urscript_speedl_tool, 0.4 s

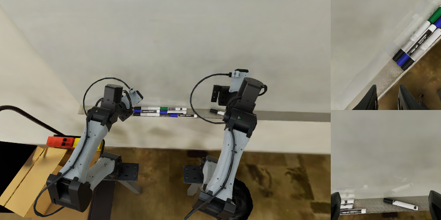R 235 653 438, 5 53 84, 100 2 -7, 98. L -181 786 445, 15 77 63, 64 41 -65, 25. Camera 965, -1 88 47, 100 1 0

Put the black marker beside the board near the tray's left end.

speedl(in_tool([0.000, 0.000, 0.000, 0.00, 0.00, 0.00]), a=5) # right
rq_move(0) # right
speedl(in_tool([0.010, 0.093, 0.081, -0.20, -0.18, 0.64]), a=5) # left
rq_move(191) # left
